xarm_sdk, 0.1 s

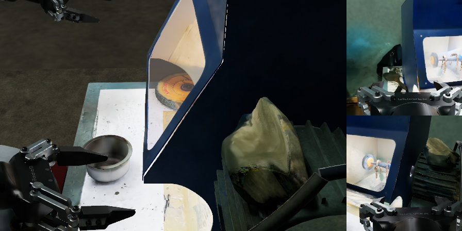R 363 -234 192, 89 33 -32, 37 -92 10, 103. L 305 212 220, 96 -13 -24, -14 -99 -1, 103. Camera 413 -590 546, 2 81 -59, 100 -3 0
right.set_servo_cartesian([362.6, -233.5, 192.1, 163.0, -70.5, 38.2])
right.set_gripper_position(850)
left.set_servo_cartesian([305.0, 212.1, 219.6, -176.8, -75.9, -11.1])
left.set_gripper_position(850)

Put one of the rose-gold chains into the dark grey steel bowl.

right.set_servo_cartesian([345.4, -210.4, 167.9, 168.2, -73.8, 32.8])
